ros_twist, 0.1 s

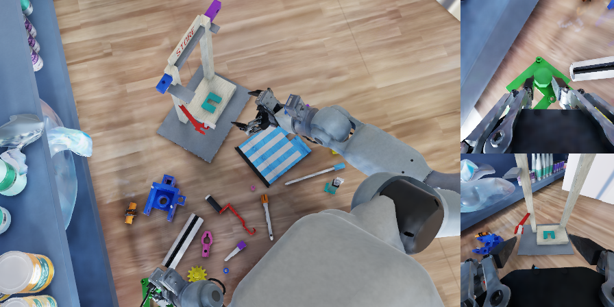R 426 -318 243, 80 24 -55, 27 -96 -3, 101. L 261 208 65, 43 29 -85, 13 -96 -26, 32. Camera 116 44 1433, 19 -20 -96, -72 -69 0

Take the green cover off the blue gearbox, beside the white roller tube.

right_twist: {linear: {x: 0.000, y: 0.000, z: 0.000}, angular: {x: 0.00, y: 0.00, z: 0.00}}
right_gripper: {position: 0.101}
left_twist: {linear: {x: 0.000, y: 0.004, z: -0.037}, angular: {x: 0.00, y: 0.00, z: 0.00}}
left_gripper: {position: 0.000}
